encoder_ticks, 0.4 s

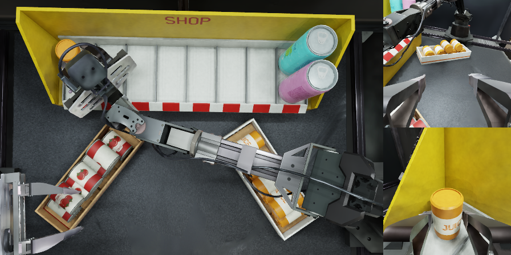R joints -18 55 -37 -91 28 100, 322 217 128, 69 67 -27, 70 -72 0, 41. L joints 7 -45 80 10 -21 -19, 32 185 193, 8 -96 -26, -98 -12 15, 53. Camera 149 -2 708, 5 -3 -100, 0 -100 3
1849,2673,1626,1010,2362,3182,41,2128,1531,2961,2165,1810,1829,53

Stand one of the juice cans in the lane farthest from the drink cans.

1850,2684,1636,987,2362,3210,28,2128,1531,2961,2165,1810,1829,53
